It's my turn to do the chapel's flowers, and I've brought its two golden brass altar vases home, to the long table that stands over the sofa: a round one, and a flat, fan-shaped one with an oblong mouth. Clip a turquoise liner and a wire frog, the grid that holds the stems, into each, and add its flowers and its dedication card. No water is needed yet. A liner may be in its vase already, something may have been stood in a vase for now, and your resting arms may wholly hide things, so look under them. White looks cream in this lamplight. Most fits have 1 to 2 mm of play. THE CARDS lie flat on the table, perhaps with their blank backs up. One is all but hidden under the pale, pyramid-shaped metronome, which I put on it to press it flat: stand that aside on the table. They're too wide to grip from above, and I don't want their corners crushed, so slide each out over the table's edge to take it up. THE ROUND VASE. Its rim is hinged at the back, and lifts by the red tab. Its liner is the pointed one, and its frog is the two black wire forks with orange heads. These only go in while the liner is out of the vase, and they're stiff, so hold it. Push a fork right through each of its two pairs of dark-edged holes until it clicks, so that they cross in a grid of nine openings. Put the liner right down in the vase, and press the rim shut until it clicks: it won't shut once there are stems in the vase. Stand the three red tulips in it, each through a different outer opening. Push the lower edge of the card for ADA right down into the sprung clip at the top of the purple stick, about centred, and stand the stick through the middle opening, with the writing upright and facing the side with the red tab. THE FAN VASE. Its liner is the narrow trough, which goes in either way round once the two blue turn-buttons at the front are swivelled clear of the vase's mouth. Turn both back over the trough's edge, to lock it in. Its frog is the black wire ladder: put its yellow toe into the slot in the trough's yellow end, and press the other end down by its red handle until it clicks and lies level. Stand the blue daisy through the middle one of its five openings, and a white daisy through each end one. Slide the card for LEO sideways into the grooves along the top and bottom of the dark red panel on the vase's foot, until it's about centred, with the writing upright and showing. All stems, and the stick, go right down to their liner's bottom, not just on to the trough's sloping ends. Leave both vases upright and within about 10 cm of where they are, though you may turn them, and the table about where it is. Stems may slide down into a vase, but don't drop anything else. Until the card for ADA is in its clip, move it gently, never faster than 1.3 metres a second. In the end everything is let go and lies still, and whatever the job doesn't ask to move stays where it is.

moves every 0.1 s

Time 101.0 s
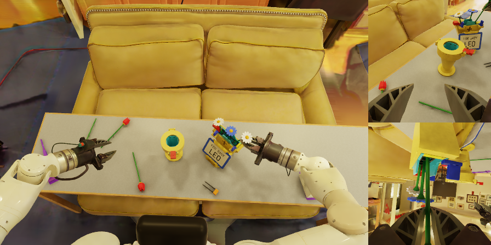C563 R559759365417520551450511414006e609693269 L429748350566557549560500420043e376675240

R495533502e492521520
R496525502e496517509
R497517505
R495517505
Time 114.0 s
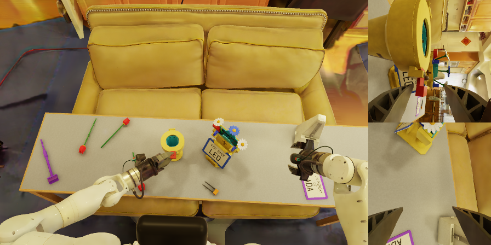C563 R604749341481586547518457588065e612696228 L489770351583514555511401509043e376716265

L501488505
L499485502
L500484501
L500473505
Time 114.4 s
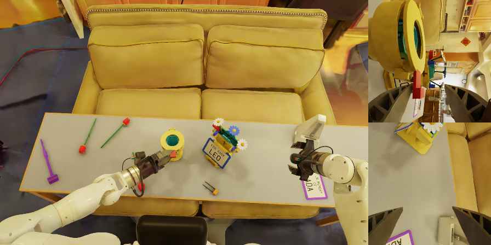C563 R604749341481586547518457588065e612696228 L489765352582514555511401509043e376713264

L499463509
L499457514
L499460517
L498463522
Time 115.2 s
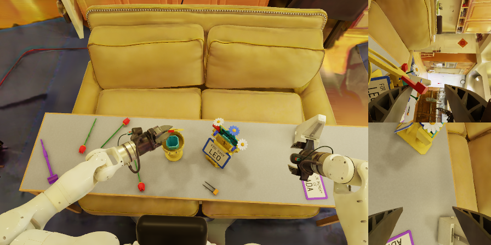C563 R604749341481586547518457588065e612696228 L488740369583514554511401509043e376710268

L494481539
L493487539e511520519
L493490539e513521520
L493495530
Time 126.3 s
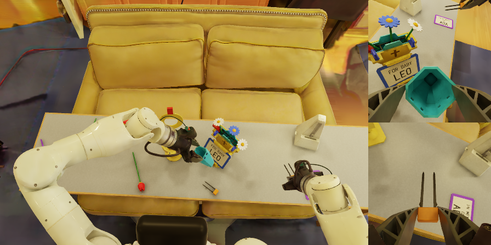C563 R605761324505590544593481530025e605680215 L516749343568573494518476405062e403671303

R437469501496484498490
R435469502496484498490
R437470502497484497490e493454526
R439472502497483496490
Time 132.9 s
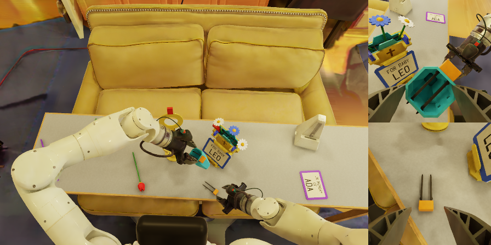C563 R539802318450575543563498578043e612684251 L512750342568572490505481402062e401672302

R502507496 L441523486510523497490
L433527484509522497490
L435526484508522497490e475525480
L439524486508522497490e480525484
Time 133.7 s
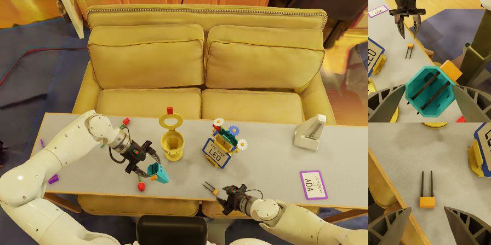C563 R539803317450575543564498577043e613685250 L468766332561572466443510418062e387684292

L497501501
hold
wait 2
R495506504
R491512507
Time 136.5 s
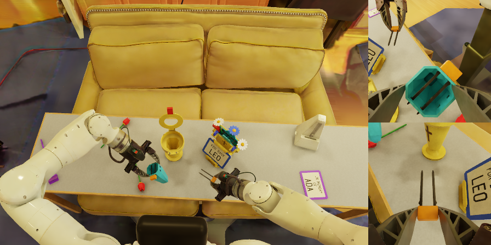C563 R529780328451576542558492581024e610677252 L468766333561572466443510419062e387685292

R470442527510486493490
R463449524501481491490
R460458519490476487490
R452466517484470484490e426424587
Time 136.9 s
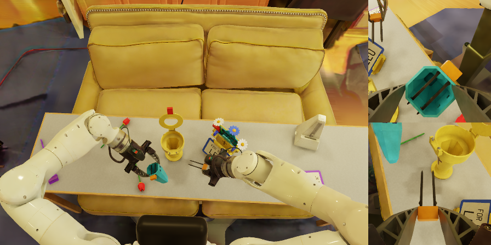C563 R517762336453586522531492595024e601665268 L468766333561572466443510419062e387685292

R445471515484468486490e414448581
R452485508482475489490
R457493505481480490490
R466498503484487493490
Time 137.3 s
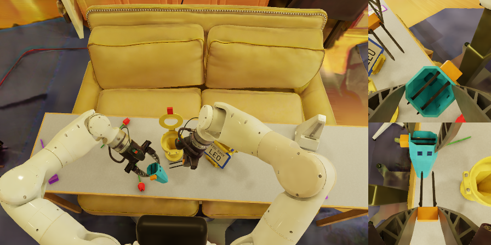C563 R498756337466592482496518598024e570653295 L468766333561572466443510419062e387685292

R474500503487493495490
R488501502493497497490
R496502502
hold
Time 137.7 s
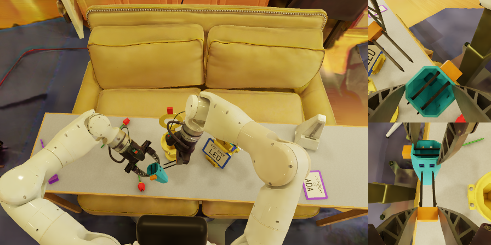C563 R493756338470591472492526596024e559656302 L468766333561572466443510419062e387685292

hold
hold
R496503499
R492505498499501499490
R491505498
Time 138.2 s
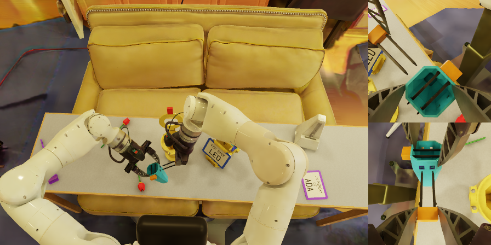C563 R492757338470591472493527596024e558656303 L468766333561572466443510419062e387685292

R492503499
R493502499
R493502499
R487506497
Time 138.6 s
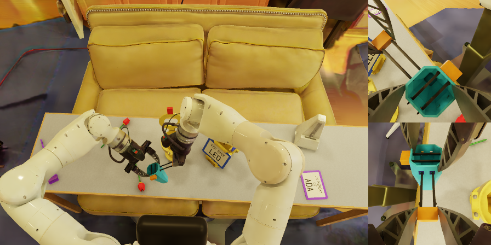C563 R489759337470591472493527596024e556657304 L468766333561572466443510418062e387685292

R481509496
R478511495
R478510495
R486506497
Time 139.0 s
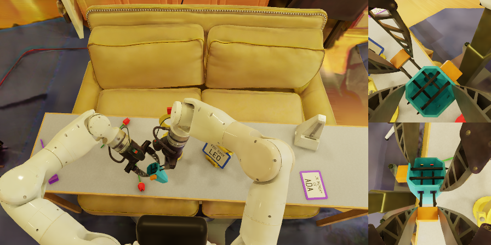C563 R481762335470591472493528596024e552659306 L468766333561572466443510418062e387685292

R495502499
hold
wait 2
R497501500
R496502500
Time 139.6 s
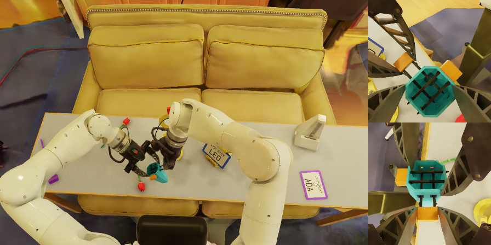C563 R480763335470591472493528596024e551660306 L468766333561572466443510418062e387685292

R495502500
R494502500
R494502500
R495502500
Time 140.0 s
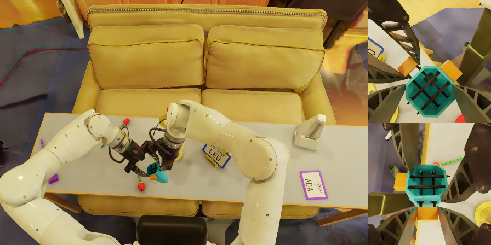C563 R478764335470591471493528596024e550661307 L468766333561572466443510418062e387685292

R494502500
R494503500
R496502500
hold
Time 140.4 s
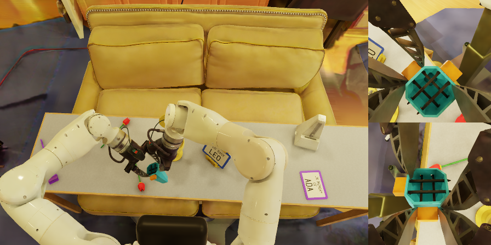C563 R476765334470591471493528596024e549661307 L468766333561572466443510418062e387685292

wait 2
R499500501501499500514
R499500501501499500509
R500500501501500500507
hold
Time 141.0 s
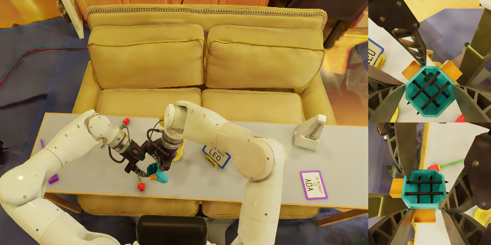C563 R476765335470591473493526596033e549661307 L468766333561572466443510418062e387685292

hold
hold
R506493501
R512487504
R533480510503511500511
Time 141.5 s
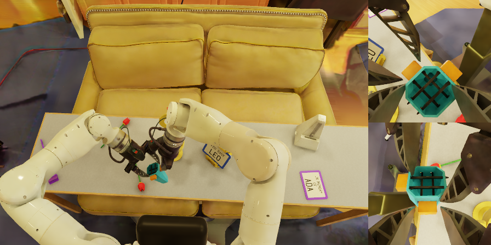C563 R480761336469592474496526596036e553659304 L468766333561572466443510419062e387684292

R551477513505522500511
R563481510506526499506 L501492504499492503490
R565488504505526499500 L503483508498483506490
R567492502505524499500e563498456 L508461517497475508490
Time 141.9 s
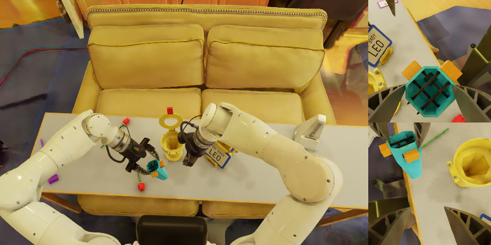C563 R506754340465593494532518593044e577653289 L469761336561575475458504409062e386682289

R568494503505523500500 L513444523496471510490
R567495502504522500500 L516437530497470511490
R567496502504522500500 L517438533497469511490
R566496503505521500500e533509449 L518452537497468512490
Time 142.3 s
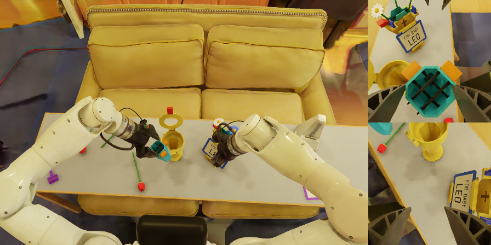C563 R534751340466593512560512579044e597658268 L476738348554584497504494400062e388671287

R567497502505521499500e527510449 L519464541497467513490
R569498502504521499500 L517488540496467513490
R567499502504521500500 L517505538496467512490
R567499504505522500500 L513523529495468512490
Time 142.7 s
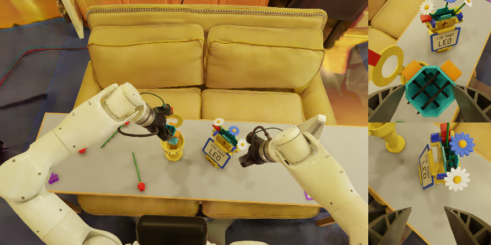C563 R562750341474592528582506558044e606665248 L486735361538592512547492412062e403660296

R566498504506523500500e504505459 L503532530496465515490e563458515
R567498503506525500500e492484463 L496532524497469514490e559466511
R574499501505527499500 L495528518497474512490e555472507
R567500501505528499500 L492515511499485508490e536481501
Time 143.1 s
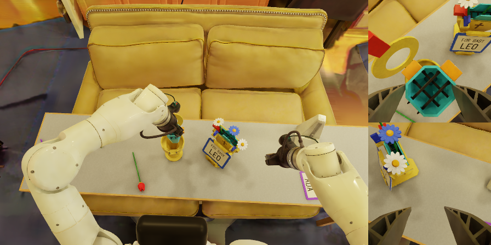C563 R589749341487589543597502525044e605663235 L488745368519597518575497434062e422649299

R562499502506530499500e487481483 L491502507501496503490
R542500500505523499500e487480491 L496498504
R526502497502516498500 L499499502e510491495
R509503497500508500500 Le510491495
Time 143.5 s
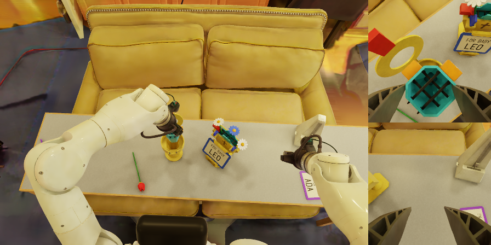C563 R604748341502586550600500496044e601658230 L487745369518597518576498435062e426646298

R503502498 L496498502
R502502499
R502501499
R502501499
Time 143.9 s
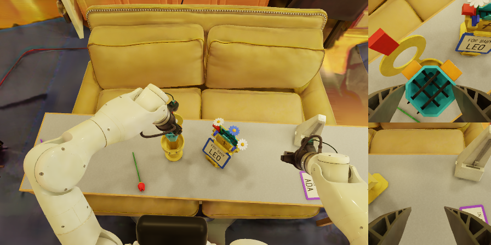C563 R604749341502587550600501495044e601658230 L486745369518597519576499435062e426646297

hold
hold
hold
hold
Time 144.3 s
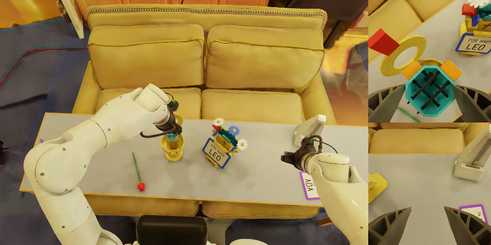C563 R605749341502587550600501494044e601658230 L486745369518597519576499435062e427646297

hold
L500514500
L500528500
L498537497498501501490
L498537498
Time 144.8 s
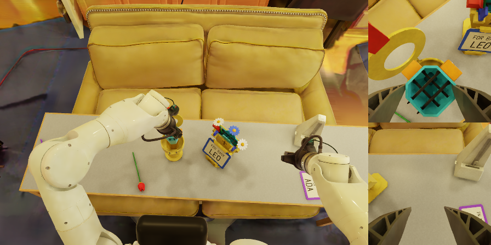C563 R605749341502587550600501494044e601658230 L487755369518597519576499435062e428648300

L499536498e509509511
L498536498e510509511
L497530498
L497524498
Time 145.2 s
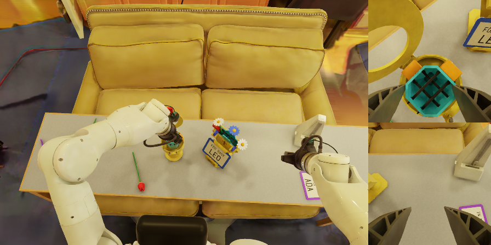C563 R605749341502587550600501494044e601658230 L486767369518597518576498435062e430652304

L499520499
L499520499
L499517499
L499512499
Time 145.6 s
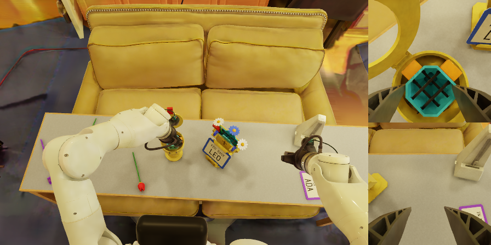C563 R605749341502587550600501494044e601658230 L486774369518597518576498435062e431655307

L499509500
L499509500
L499506500
L499503501
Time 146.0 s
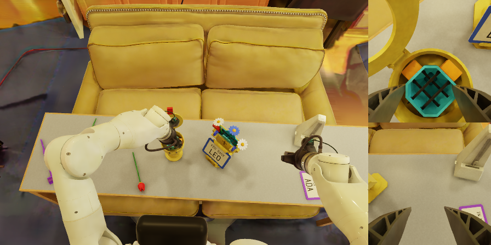C563 R605749341502587550600501494044e601658230 L486777369518597518576498435062e431656307

hold
hold
hold
hold
L500500500500501501514
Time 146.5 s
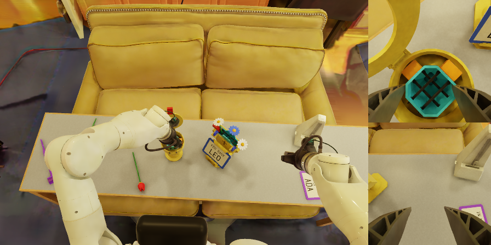C563 R605749341502587550600501494044e601658230 L486777369517597518576499435062e431657308

L500500500500501501508
L500500500500500500505
hold
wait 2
L500492499
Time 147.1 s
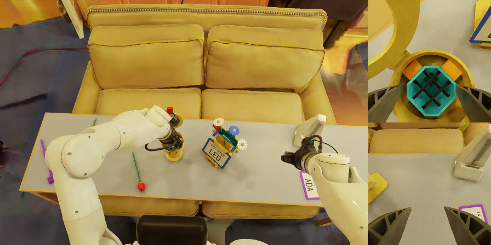C563 R605749341502587550600501494044e601658230 L486777369517597518575499434069e430656307

L500483499
L495460501499502489475
L490442500498505478475
L476438505498505471486
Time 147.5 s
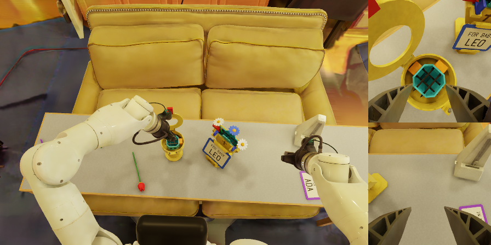C563 R605749341502587550600501494044e601658230 L483759368538591513569481430046e417655301

L470443505498505468500
L469454513502510471500
L475462518508516476500e475533501
L483471526516520488500e495523512
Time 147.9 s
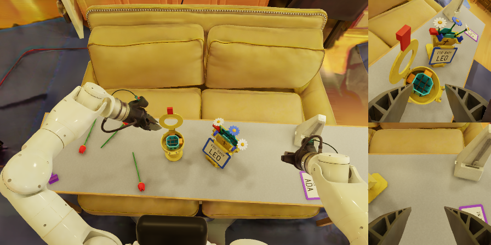C563 R605749341502587550600501494044e601658230 L473741373571570504542462417045e401665297

L490474533523522498500
L505483532524522502500
L511494530522519503500
L514503520516515502500
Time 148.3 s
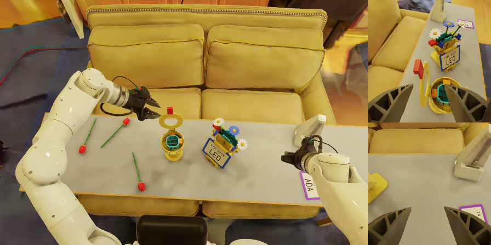C563 R605749341502587550600501494044e601658230 L476736384572569504513492401045e407668304

L515506513512511501500
L508506506506505501500
L503501501
hold
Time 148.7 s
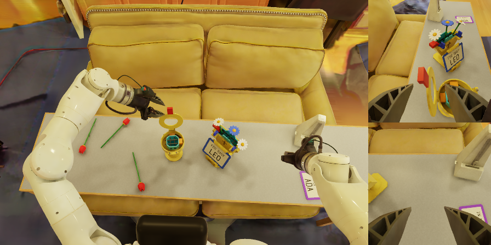C563 R605749341502587550600501494044e601658230 L479738386572569505507500400045e410670307

hold
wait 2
L506506502
L513513502
L518517500
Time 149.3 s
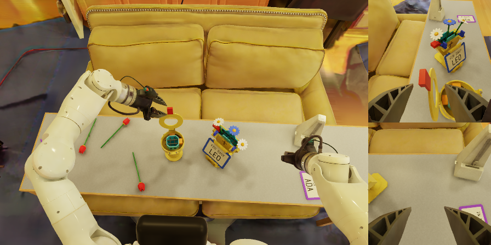C563 R605749341502587550600501494044e601658230 L482740387572569505507500400045e410670307

L518516500
L512507489
L507499478500500501500
L504497468499500503500
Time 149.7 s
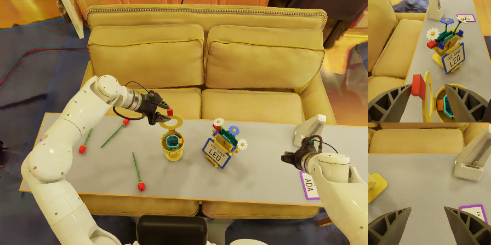C563 R605749341502587550600501494044e601658230 L485743384572570506508501400045e409669306

L506499461499501504500
L507505458499501504500e477492477
L507509458499501504500e478498478
L508513459499502503500
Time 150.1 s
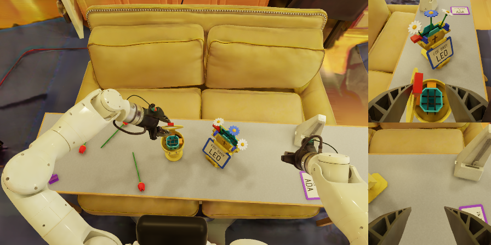C563 R605749341502587550600501494044e601658230 L486745367567574506508501400045e400665296

L508515462499502503500
L505523465499501503500
L505526468499501504500
L504531472498500504500
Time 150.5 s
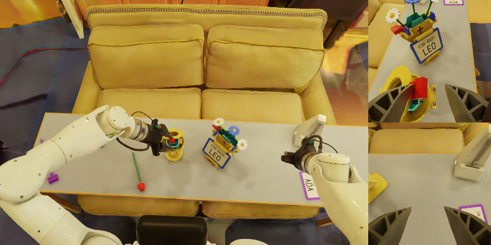C563 R605749341502587550600501494044e601658230 L487753356563577505507501400045e396665292

L503533476499500504500e493512500
L501536480499500504500e495515504
L504535483498501503500
L503523490
